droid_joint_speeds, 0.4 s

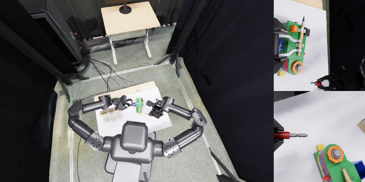R joints -87 -59 104 -123 -67 58 38, 291 -154 131, -30 38 -87, 91 -16 -38, 13. L joints -83 61 -114 -117 64 7 -17, 395 53 158, 17 -83 -53, -98 -21 1, 45. Camera 66 -6 1294, 38 2 -92, 8 -100 2

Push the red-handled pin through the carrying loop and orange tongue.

[0.01, 0.05, -0.07, 0.07, -0.24, 0.10, -0.13, 1.00, 0.05, -0.13, 0.03, 0.32, -0.03, -0.18, -0.27, 1.00]
